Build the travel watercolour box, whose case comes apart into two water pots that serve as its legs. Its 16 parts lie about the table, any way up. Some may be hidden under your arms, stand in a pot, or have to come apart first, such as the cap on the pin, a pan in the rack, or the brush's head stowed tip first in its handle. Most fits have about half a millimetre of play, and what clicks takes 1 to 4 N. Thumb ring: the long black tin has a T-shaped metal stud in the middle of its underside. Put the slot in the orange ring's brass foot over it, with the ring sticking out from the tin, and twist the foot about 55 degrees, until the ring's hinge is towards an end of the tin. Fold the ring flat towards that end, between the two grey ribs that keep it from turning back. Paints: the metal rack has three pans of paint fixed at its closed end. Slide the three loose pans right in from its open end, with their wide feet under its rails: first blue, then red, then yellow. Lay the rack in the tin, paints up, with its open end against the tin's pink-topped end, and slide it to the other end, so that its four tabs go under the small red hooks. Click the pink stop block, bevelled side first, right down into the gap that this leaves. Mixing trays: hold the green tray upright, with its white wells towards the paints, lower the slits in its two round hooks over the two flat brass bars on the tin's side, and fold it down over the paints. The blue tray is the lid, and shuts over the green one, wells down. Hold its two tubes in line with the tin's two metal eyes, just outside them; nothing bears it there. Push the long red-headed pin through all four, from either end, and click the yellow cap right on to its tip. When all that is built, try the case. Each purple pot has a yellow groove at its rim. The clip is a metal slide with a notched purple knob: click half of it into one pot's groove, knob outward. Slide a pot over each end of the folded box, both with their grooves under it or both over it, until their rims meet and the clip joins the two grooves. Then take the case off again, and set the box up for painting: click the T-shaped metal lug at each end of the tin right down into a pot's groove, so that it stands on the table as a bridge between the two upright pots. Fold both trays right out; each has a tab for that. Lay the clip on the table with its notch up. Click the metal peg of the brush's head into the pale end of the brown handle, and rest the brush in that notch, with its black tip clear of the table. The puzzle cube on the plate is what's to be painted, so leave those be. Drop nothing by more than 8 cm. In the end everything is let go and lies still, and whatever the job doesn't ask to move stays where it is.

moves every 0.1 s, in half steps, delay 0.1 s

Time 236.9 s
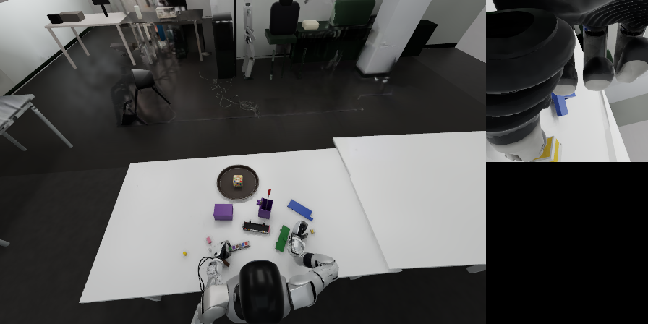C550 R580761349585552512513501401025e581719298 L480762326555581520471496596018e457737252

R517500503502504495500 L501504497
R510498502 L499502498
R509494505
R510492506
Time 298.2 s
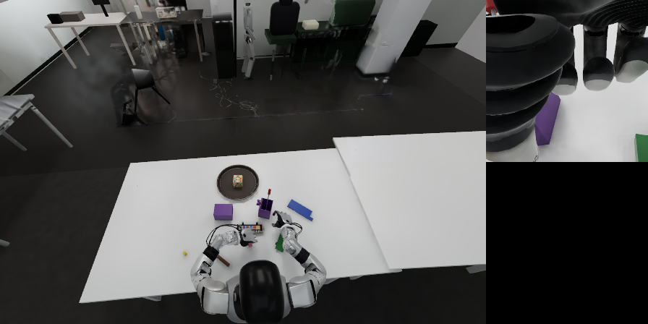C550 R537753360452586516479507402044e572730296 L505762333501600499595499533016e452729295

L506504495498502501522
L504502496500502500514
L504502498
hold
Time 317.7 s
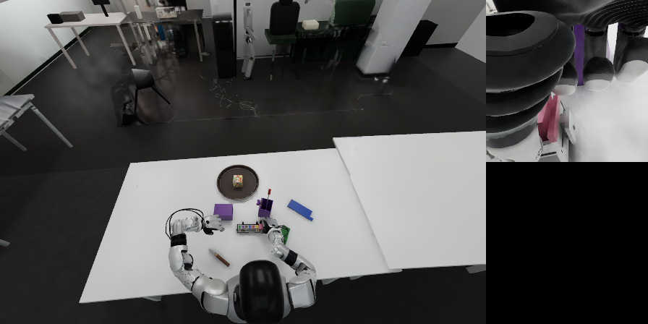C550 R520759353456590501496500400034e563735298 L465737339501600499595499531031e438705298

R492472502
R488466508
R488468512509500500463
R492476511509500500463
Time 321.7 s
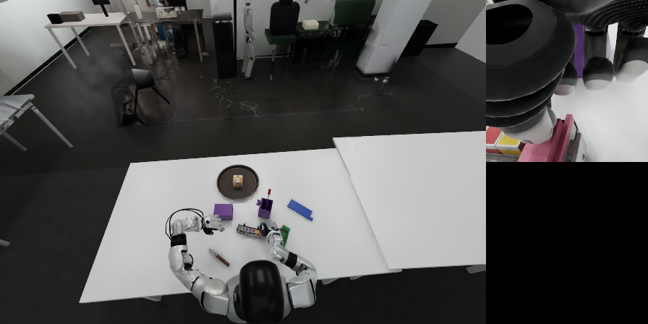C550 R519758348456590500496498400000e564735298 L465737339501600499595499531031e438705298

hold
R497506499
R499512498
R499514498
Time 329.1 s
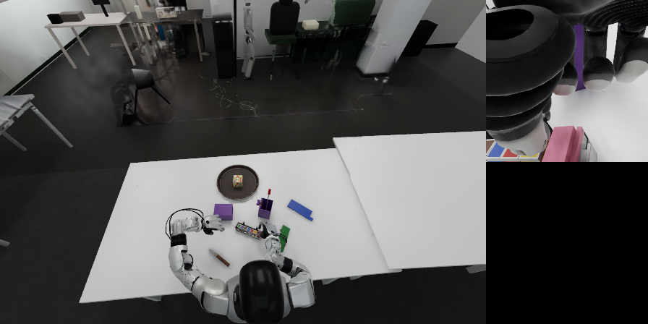C550 R517752345449585513479503402024e558739295 L465737339501600499595499531032e438705298

R512498496501516497528
R513498496501518497516
R512502492499518498505
R510502493499514498500
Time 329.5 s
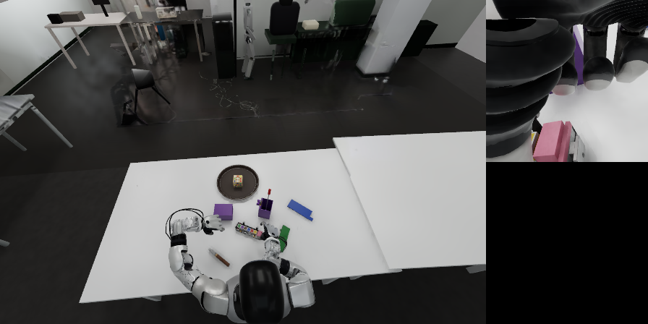C550 R519753344451586516471501404059e555740294 L465737339501600499595499531032e438705298

R509500496499512498500
R508498498501510497500
R509500500501510497500
R510500502502508499500e487510482
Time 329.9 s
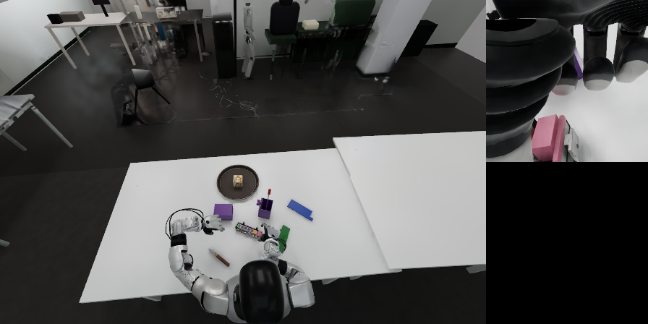C550 R519753342452586517466499406059e553740294 L465737339501600499595499531032e438705298

R507500501e489508483
R506498504
R505494506
R504496503
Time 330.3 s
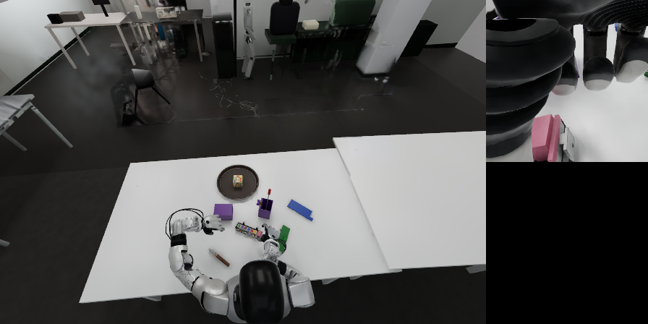C550 R520753342453586518464499407059e552741292 L465737339501600499595499531032e438705298

R504496503
R503498501
R500500500
hold
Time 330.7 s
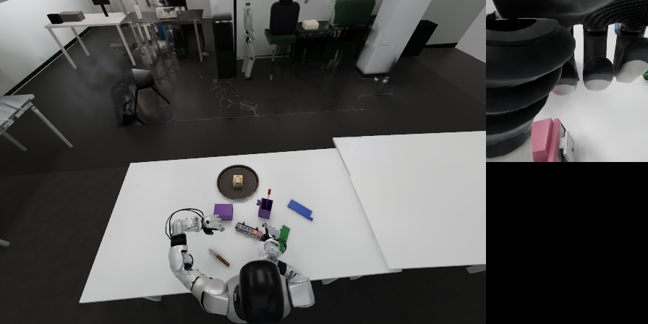C550 R520753342453586519463500407059e552741292 L465737339501600499595499531032e438705298

hold
hold
R498510501
R496520500
R491530500
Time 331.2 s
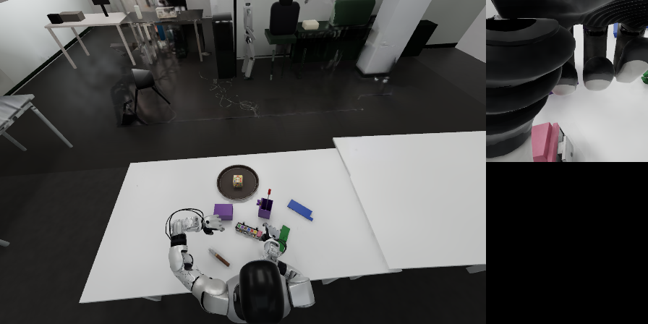C550 R521753343454586520462502407059e551742291 L465737339501600499595499531032e438705298

R493520499e488508479 Le498500496
R495518503e488508481
R497512504
R498508501e500500500 Le499500498
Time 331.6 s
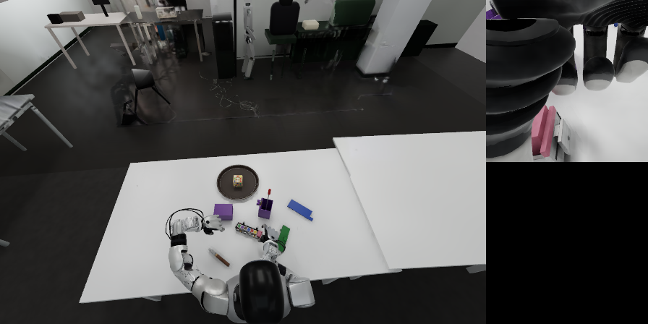C550 R519757343453586520463501407059e550743288 L465737339502600499595499531032e438705298

R500504500e504496509 Le499500498
R496510500
R493508499e500498504 Le499500498
R491512500
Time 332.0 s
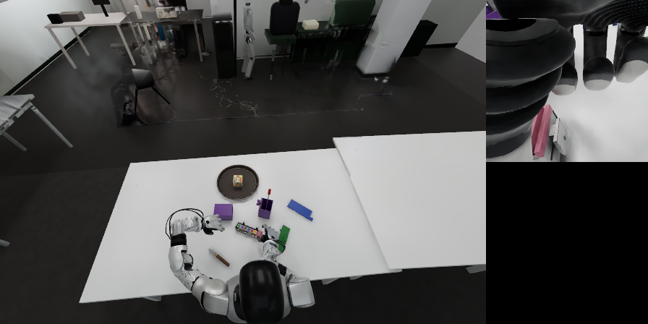C550 R520758343453586520462501407059e550743288 L465737339502600499595499531032e438705298

R495510498e500498504 Le499502498
R493512499
R496512500
R496508500e499500503 Le499502498
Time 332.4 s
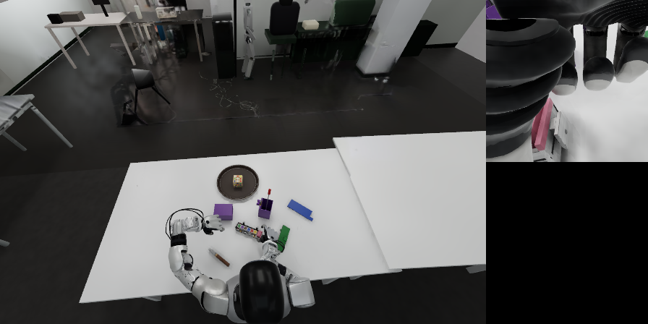C550 R519759343453586520462501407059e550743288 L465737339501600499595499531032e438705298

R496510500
R495508498e500498504 Le499502498
R491512500
R493510499e497498504 Le499502498
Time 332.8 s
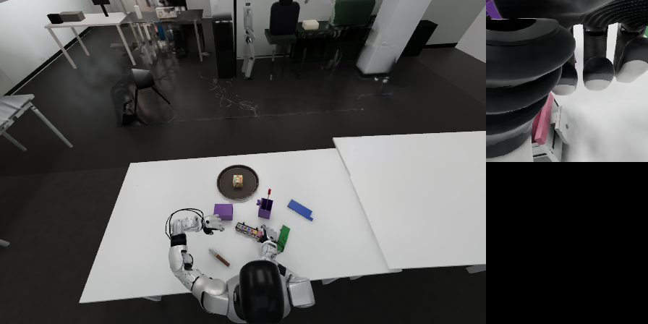C550 R519761343453586520462501407059e550743287 L465737339501600499595499531032e438705298

R494510501
R497506499
R497504499
R497504499497500499460
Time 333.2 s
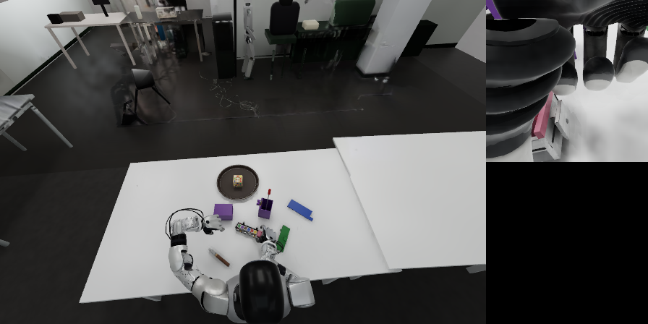C550 R518762344454586519463501407059e550743287 L465737339501600499595499531032e438705298

R497502499497500499460
R497502499499500498464
R499502498500498500464
R500502500500500500464
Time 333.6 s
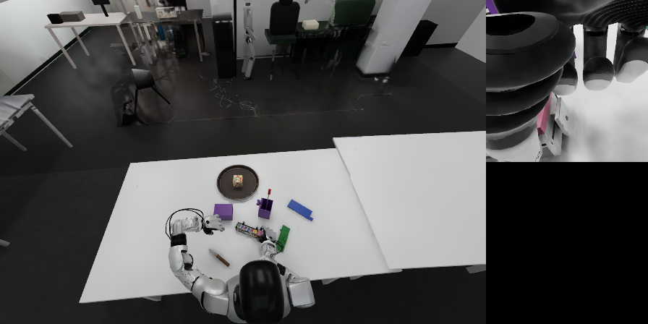C550 R518762344454587519462500407039e550743288 L465737339501600499595499531032e438705298

hold
hold
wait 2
R499500503500492500490
R499498507500486500490
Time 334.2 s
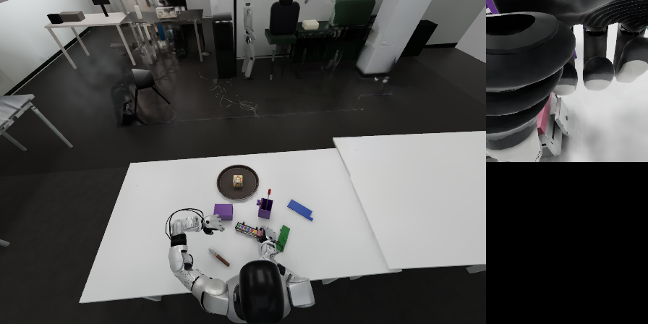C550 R518762344454587519463501407039e550743288 L465737339501600499595499531032e438705298

R496496511500476500490
R495496513500468500490
R494496519500462500490
R492496520501460502490e531490509
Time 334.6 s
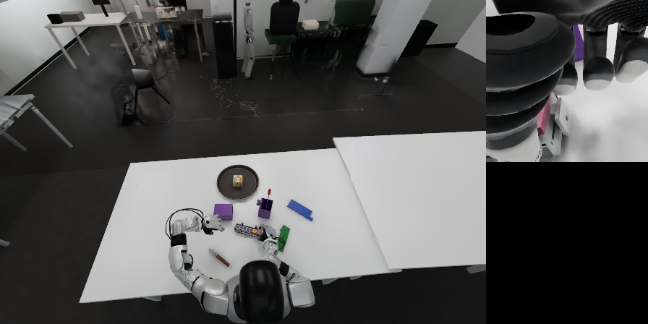C550 R518762346452587512477501403039e554742289 L465737339501600499595499531032e438705298

R492496520501464502490e525490510
R491496518501466502490
R494496514500474500490
R494496514500476500490
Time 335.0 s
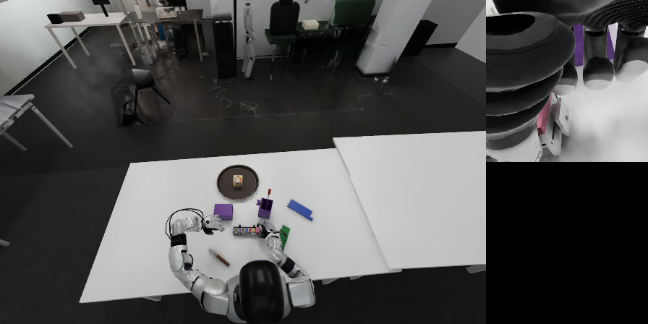C550 R517762348451587502498501400039e559740291 L465737339501600499595499531032e438705298

R494496514501476502490
R495498512501478502490
R495496512501484502490
R498496510500492500490
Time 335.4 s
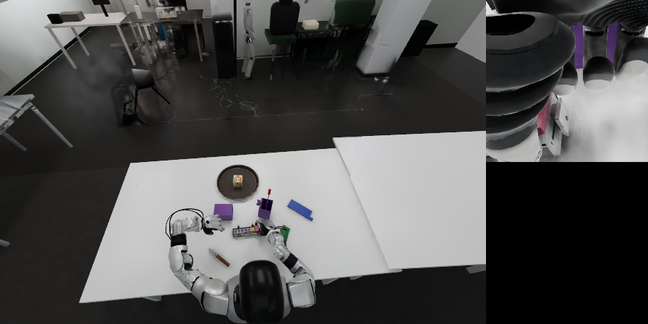C550 R515762350451587495512501401039e561738293 L465737339501600499595499531032e438705298

R501498506
R504496504
R504496504
R504496504
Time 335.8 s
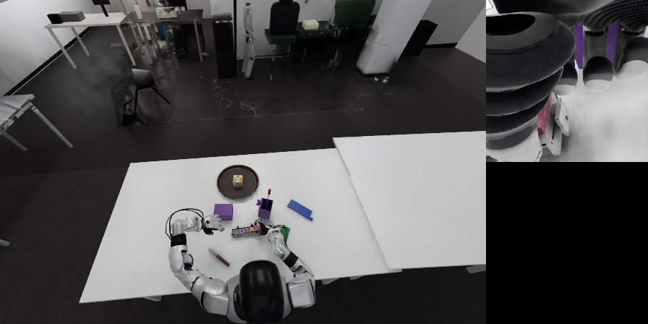C550 R515762351451587493515501401039e562738294 L465737339501600499595499531032e438705298

R504496504
R504496504
R504498504
R502498504
R502498504
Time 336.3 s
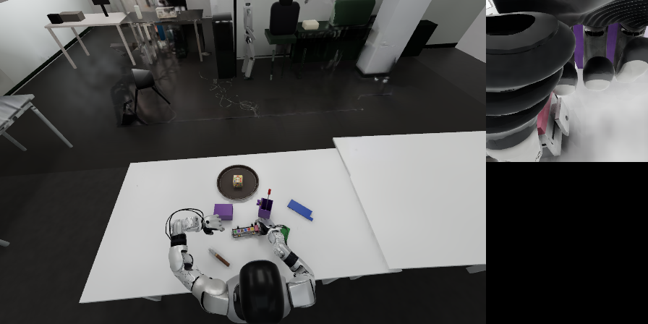C550 R515762351451587493515500401039e562738294 L465737339501600499595499531032e438705298

R502498504
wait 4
R500498500501500502521
R500498500501500502521
R498498501501500502516
R496500497498498501505
R496502497
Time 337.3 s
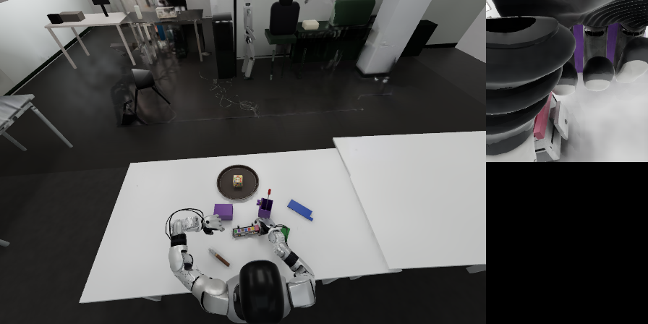C550 R516761352451587494514501401053e562738294 L465737339501600499595499531032e438705298

R498502496
hold
R506486499
R515474499
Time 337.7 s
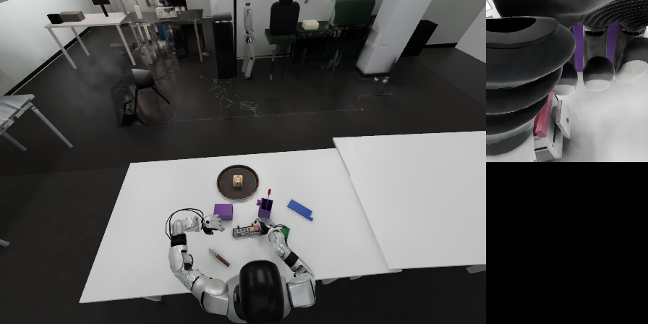C550 R516761351451587493515500401054e562737294 L465737339501600499595499531032e438705298

R521460503
R521456503
R538456497501508502500
R555456490501514506500
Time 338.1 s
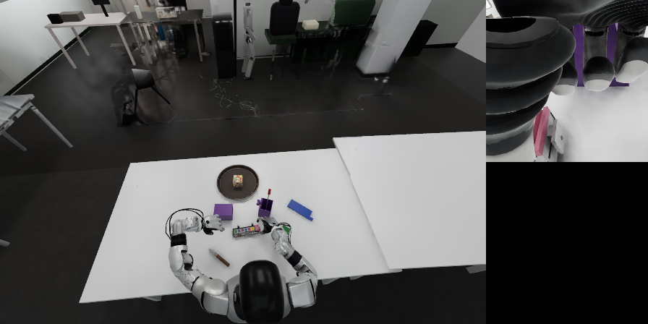C550 R520756351451587493514500401054e565736294 L465737339501600499595499531032e438705298

R569464481503522510500
R573470475504526512500
R571474476504526512500
R573480475504528513482
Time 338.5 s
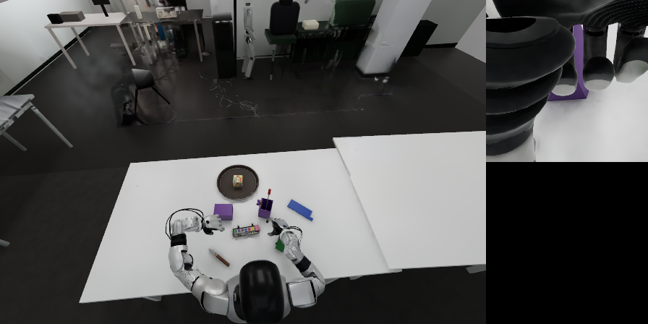C550 R531751347446584499502500400054e571735287 L465737339501600499595499531032e438705298

R574488474504530513482
R565490479505528511493
R565496479508530512500
R562502476506530513500
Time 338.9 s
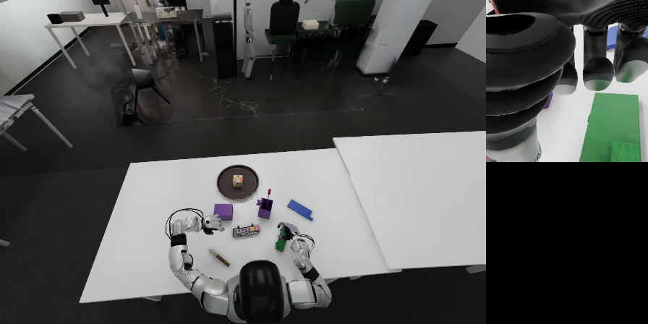C550 R543750342441580510484500401039e575736276 L465737339501600499595499531032e438705298

R556506477505526511500
R544508485506522508500
R536514487504520507500
R530518488503518505500
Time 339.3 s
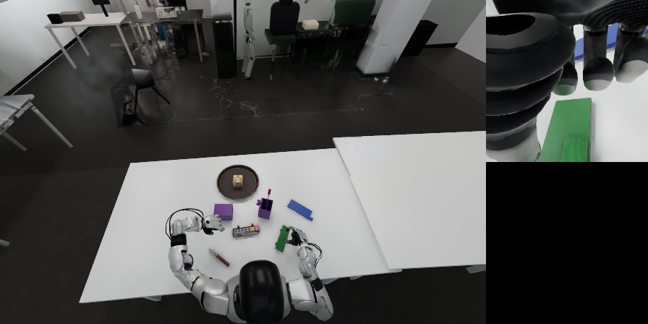C550 R552752338438575521469501405039e573736266 L465737339501600499595499531032e438705298

R526518489500514504500
R518514491499510503500
R508514494498506501500
R503518496498506501500
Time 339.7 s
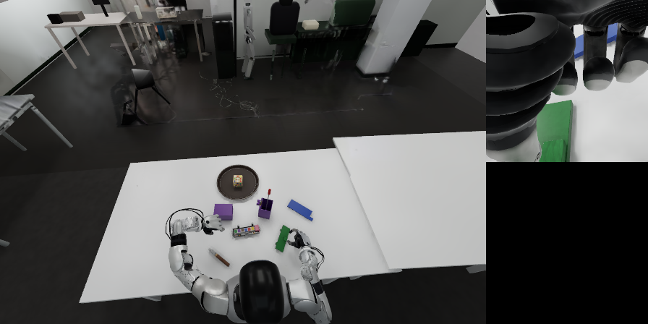C550 R555754337438573527462502408039e571737262 L465737339501600499595499531032e438705298

R500524496
R497526495498504501500
R497524495
R500518496
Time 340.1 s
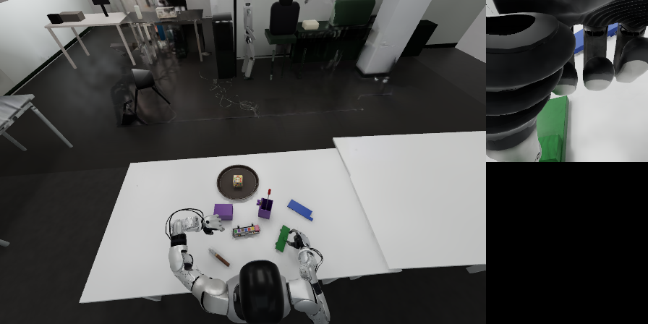C550 R555756338437572530459502409039e570738262 L465737339501600499595499531032e438705298

R502514495
R504510494
R501508493
R501508493
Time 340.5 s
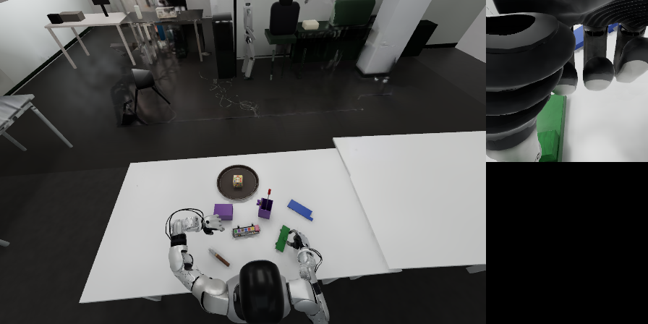C550 R555757338437572530459502409039e569738262 L465737339501600499595499531032e438705298

R503508492
R503504496
hold
hold
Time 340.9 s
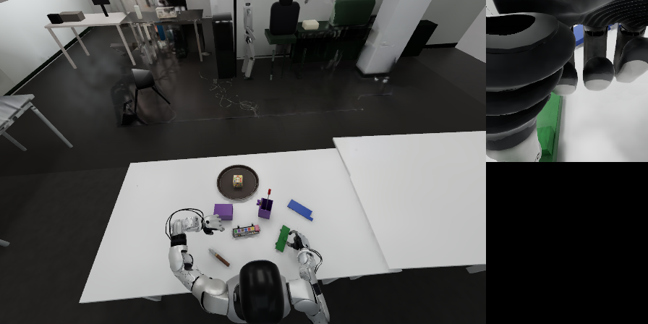C550 R555758337438572529458501409039e569738261 L465737339501600499595499531032e438705298

hold
R494508501497502499500
R488514504
R486518507
R487520509
R487520509
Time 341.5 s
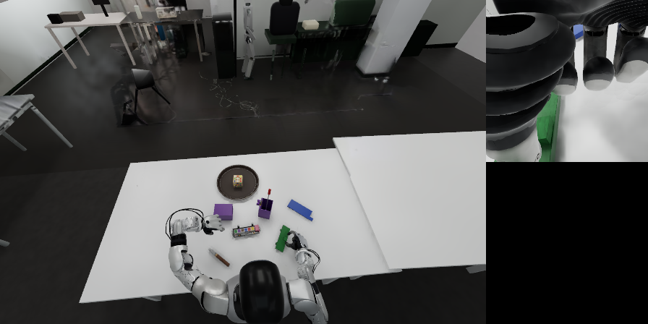C550 R553760337438573529458500409039e568739262 L465737339501600499595499531032e438705298

R486516507
R489510505
R494508501
R496508500496498502462
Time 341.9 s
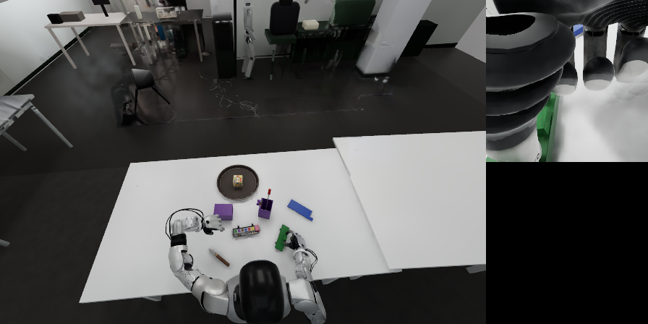C550 R552762339439573530458502409039e567740263 L465737339501600499595499531032e438705298

R496506497496500502462
R497506499496500502484
R498506496496500502484
R499504498498500501484
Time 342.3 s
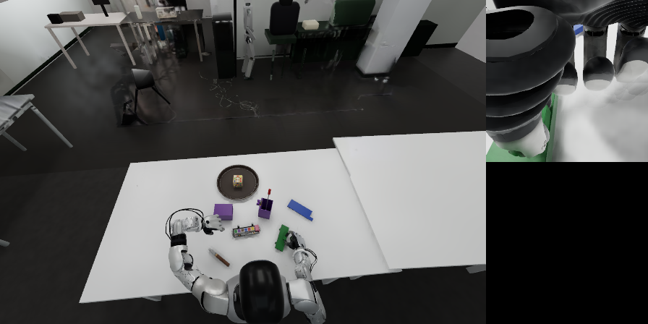C550 R552762339439573530458502409019e567740263 L465737339501600499595499531032e438705298

R499494498
R498484496
R498474496
R500466500
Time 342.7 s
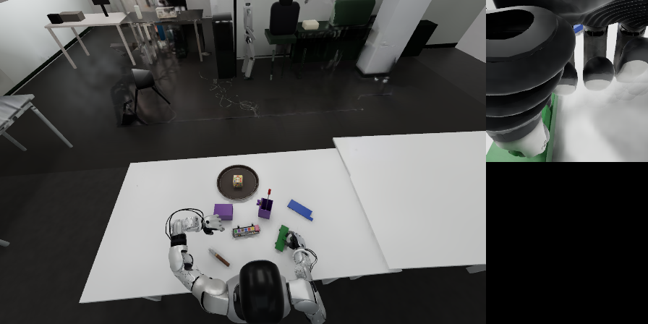C550 R551762338438573528458499409019e567740263 L465737339501600499595499531032e438705298

R502472504
R501480506
R502486508
R502486508506500499490
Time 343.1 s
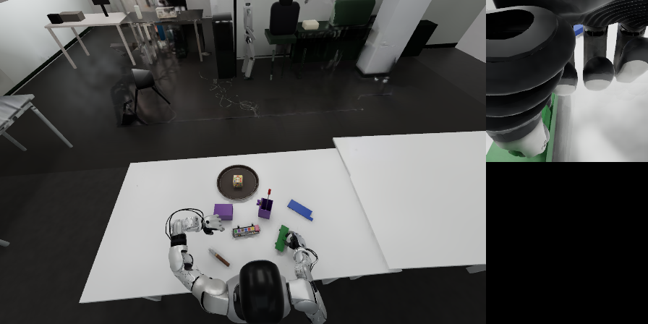C550 R551760338438573527458498409019e568739263 L465737339501600499595499531032e438705298

R501486506506500499490
R501488506506500499490
R503490505
R503492505
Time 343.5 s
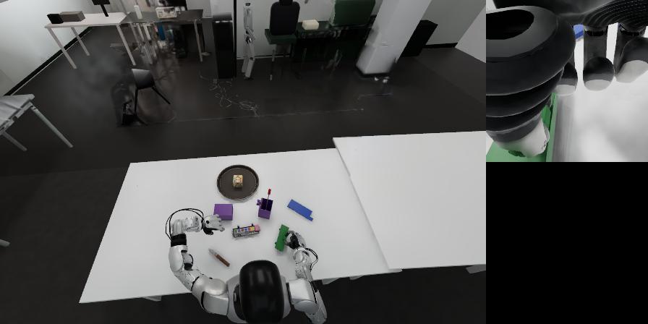C550 R551759338438573528458499409019e568739264 L465737339501600499595499531032e438705298

R502496504
hold
hold
hold
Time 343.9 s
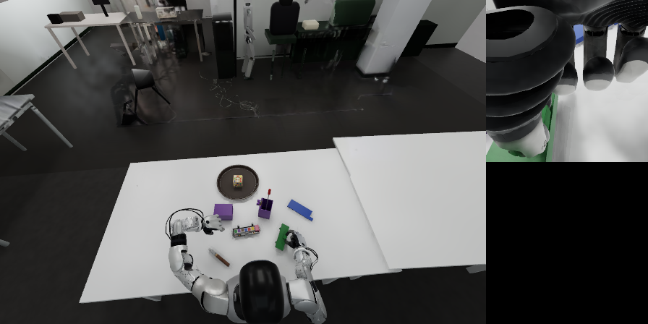C550 R551758339438573529458500409019e568739264 L465737339501600499595499531032e438705298

hold
R495498498504496494490
R488496499508492489490
R477494498514484479490
R470492497517480476490
R467490496520476472490
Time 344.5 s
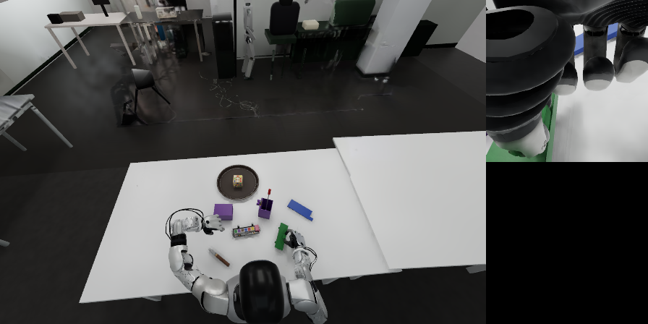C550 R550757339442576531463509408019e569739264 L465737339501600499595499531032e438705298

R466490495522474471490
R464490495523474471490
R464490495523474471490
R464490495523476471490
